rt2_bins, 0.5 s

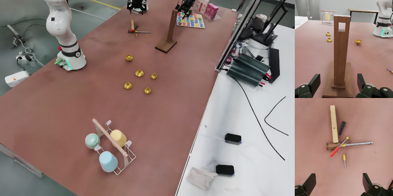R 215 19 225, -15 24 -96, 89 45 -2, 89. L 511 237 200, -12 -92 -37, -99 10 7, 75. Camera 848 -1136 859, -22 56 -80, 89 45 7

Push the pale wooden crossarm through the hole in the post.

0 121 136 123 131 126 138 2 128 122 122 123 122 124 40
